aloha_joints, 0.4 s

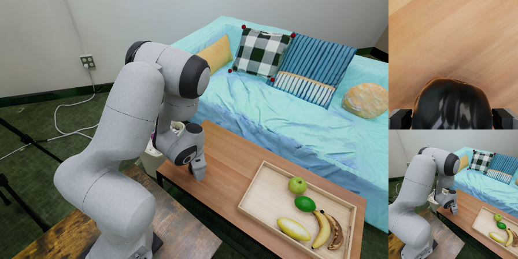R joints 11 43 3 -143 17 186 72, 400 75 36, 0 0 -100, -50 -86 0, 77. Camera -42 -296 901, 53 45 -72, 66 -75 2
[0.196, 0.751, 0.044, -2.487, 0.289, 3.245, 1.253, 0.99]

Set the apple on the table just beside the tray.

[0.175, 0.491, -0.052, -2.555, 0.245, 3.040, 1.173, 0.99]
